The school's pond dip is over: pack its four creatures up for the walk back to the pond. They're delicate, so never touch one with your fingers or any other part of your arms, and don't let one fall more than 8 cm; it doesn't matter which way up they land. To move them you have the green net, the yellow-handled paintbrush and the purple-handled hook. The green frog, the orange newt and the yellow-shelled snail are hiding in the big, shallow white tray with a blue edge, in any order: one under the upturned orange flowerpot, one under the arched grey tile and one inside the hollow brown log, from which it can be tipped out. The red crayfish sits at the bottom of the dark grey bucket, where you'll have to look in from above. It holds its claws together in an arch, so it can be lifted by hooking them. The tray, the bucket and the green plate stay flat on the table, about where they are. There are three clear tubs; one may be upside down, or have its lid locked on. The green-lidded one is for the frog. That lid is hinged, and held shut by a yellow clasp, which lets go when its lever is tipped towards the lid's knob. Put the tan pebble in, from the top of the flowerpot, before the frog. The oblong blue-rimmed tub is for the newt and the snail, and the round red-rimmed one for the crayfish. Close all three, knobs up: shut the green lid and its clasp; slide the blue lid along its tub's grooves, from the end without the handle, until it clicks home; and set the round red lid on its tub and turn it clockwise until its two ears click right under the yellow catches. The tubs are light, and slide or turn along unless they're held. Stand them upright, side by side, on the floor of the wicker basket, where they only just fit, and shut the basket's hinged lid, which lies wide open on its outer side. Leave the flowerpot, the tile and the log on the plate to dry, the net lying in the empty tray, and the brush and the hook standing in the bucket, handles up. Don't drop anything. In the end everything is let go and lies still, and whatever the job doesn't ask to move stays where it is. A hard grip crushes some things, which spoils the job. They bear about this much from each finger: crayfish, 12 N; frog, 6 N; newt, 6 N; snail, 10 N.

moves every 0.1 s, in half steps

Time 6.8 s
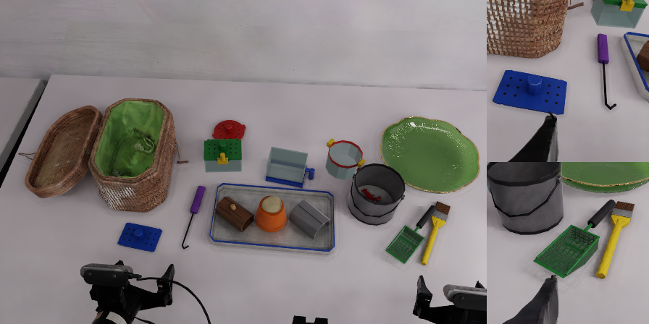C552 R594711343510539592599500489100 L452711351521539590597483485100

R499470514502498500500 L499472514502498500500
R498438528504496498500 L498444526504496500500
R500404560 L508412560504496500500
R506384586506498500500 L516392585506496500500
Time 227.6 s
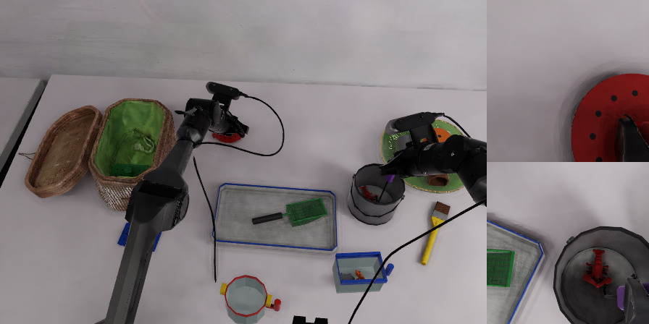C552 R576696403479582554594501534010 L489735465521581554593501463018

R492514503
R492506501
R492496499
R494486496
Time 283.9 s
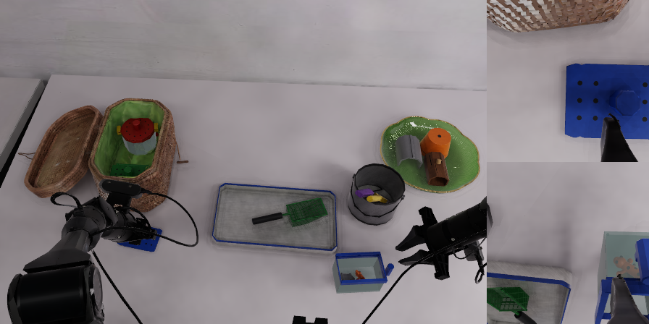C552 R580721362446584505502508400026 L439727380509591540597500478035

R500512474484496507500
R500512472484496507500
R500508476486496505500
R499504480490496505500
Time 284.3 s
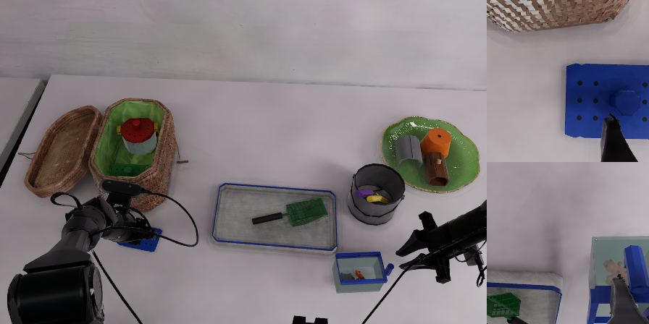C552 R580723361444583501503503400026 L439727380509591540597500478035

R499500484492496503500
R499498486494498502500
R499498488494498502500
R499498488494498502500
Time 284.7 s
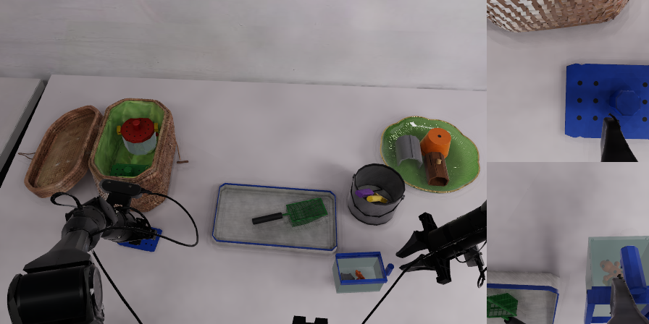C552 R580723360443582499503501400026 L439727380509591540597500478035

R499498490
R500500494
hold
hold
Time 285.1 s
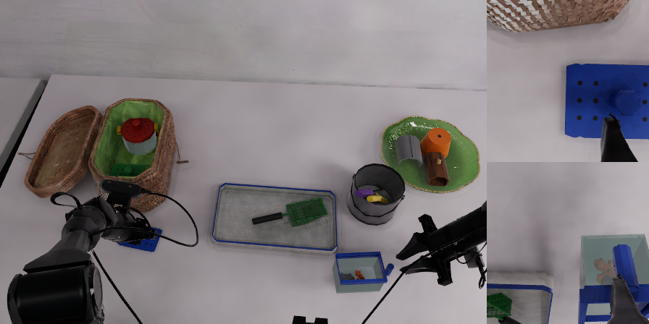C552 R580723359442582498504500400026 L439727380509591540597500478035

hold
R488512501 L500514506
R476520502502498500500 L503526510502500500500
R472526502 L503532514
R476520506 L501526510
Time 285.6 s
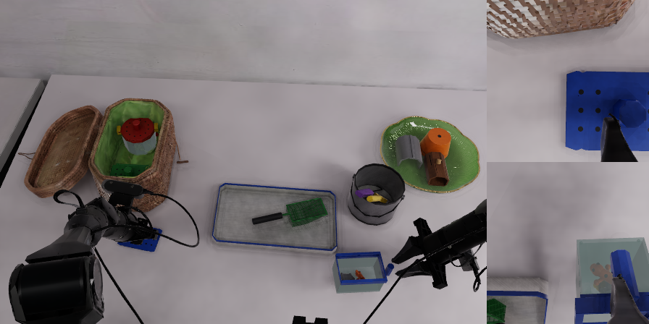C552 R578726358443582496505499400026 L439730381509591541597501477035

R480518507 L500524506
R482518507 L502524504
R482518507 L502524504
R482518507 L502524504
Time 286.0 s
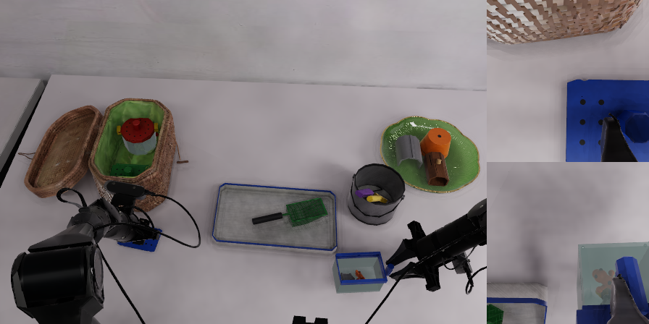C552 R575729358443582496505499400026 L439733383509591541597501477035

R484516507 L502522502
R486514507 L500518500
R488510507 L500516498
R490510507 L500516498
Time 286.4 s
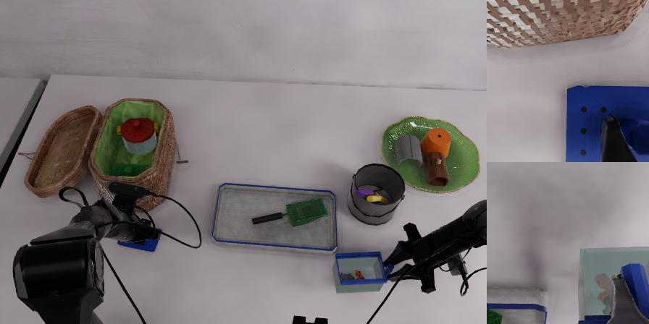C552 R574730358443582496505499400026 L440735384509591541597501477035

R492506507 L500512498
R494504506 L500510496
R494502506504500500493 L500508494500498500489
R494502506504500500493 L500508494500498500489
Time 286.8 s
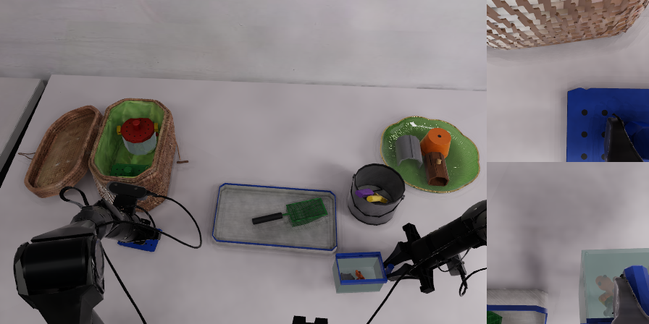C552 R574731358443582497505499400022 L440736384509590542597501477028

R494502506 L500508494498498500494
R496502504 L500506494
L500506494
L500504496
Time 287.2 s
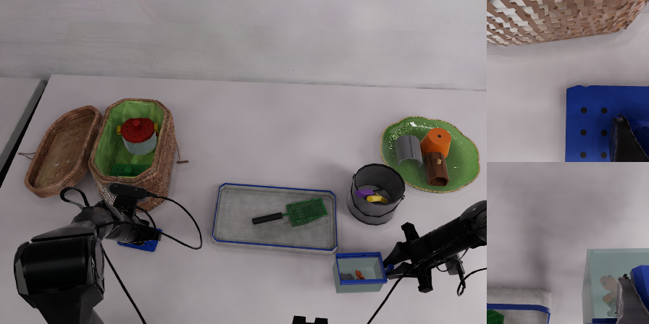C552 R573731359443582498505501400020 L440736384509591541597501477025

R498500500500500500480 L500502498500500500476
R498500500500500500480 L500500500500500500476
R500500498500500500488 L500500500500500500484
R500500498500500500488 L500500500500498500484
